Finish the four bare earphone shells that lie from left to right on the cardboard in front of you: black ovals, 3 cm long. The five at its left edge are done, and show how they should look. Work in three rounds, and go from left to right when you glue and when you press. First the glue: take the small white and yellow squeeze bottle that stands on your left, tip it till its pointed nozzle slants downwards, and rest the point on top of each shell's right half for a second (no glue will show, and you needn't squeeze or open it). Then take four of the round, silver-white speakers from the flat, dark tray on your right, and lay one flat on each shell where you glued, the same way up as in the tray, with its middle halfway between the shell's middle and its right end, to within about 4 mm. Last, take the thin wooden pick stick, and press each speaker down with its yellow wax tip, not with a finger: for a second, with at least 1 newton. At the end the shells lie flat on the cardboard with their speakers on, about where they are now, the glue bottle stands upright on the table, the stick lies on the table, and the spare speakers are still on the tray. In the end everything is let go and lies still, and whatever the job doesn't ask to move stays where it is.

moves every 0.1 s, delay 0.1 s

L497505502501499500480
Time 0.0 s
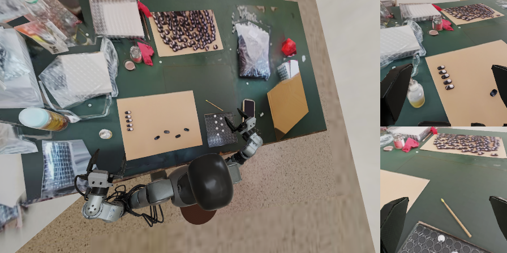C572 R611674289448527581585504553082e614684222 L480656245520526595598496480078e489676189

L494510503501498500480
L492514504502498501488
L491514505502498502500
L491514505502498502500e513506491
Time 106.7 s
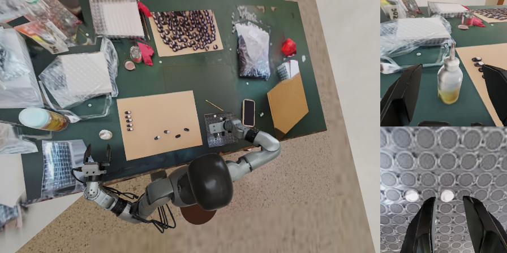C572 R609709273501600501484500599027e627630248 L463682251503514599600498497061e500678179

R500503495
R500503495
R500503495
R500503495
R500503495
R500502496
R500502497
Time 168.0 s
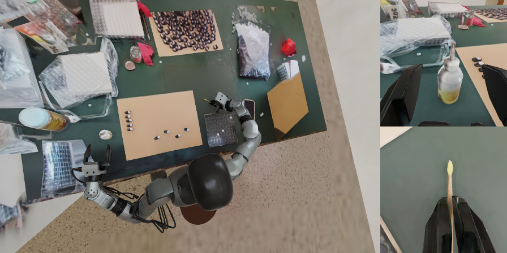C572 R598711311445579527545500589004e619648259 L463682251503514599600498497061e500678179

R501498502
R501498501
R500498501
R500498501
R500498501
R501498502
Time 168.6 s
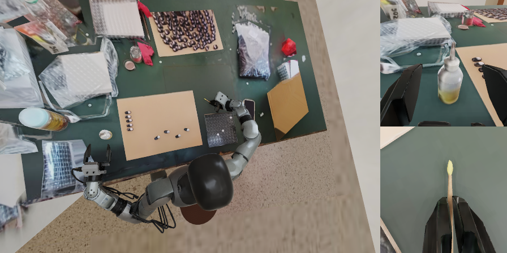C572 R598711311445579528545500589004e619648259 L463682251503514599600498497061e500678179

R501498502
R501498502
R501498501
R500498501
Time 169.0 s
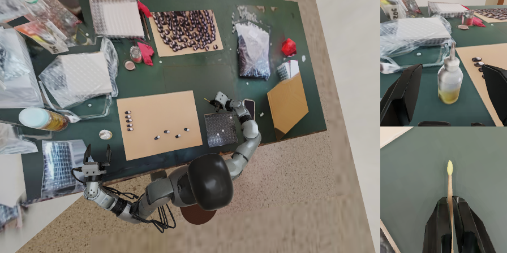C572 R598711311445579528546500589004e619648259 L463682251503514599600498497061e500678179

hold
R501498501
R501498501
R501498501
R501498501
R501498501500501500527
R500499501500500500527
R501499501500500500520
R501498502
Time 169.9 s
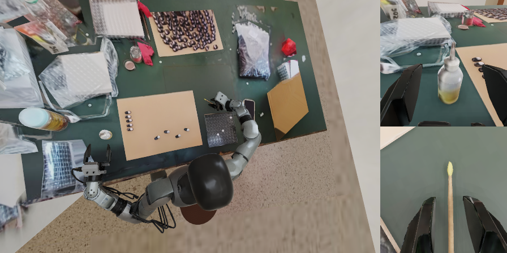C572 R598711311446579528546500589030e619648259 L463682251503514599600498497061e500678179

R500498502
R500499501
hold
hold
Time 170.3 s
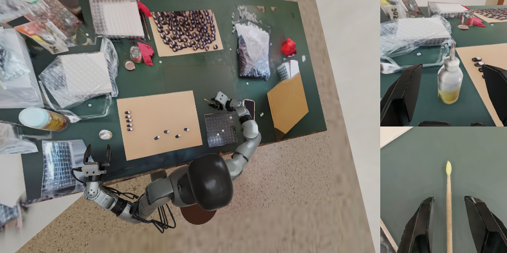C572 R598711311445579528546500589030e619647259 L463682251503514599600498497061e500678179

hold
R500490501
R500482501
R502474497501501503500
R503472493502500505500
R505468489504500510500
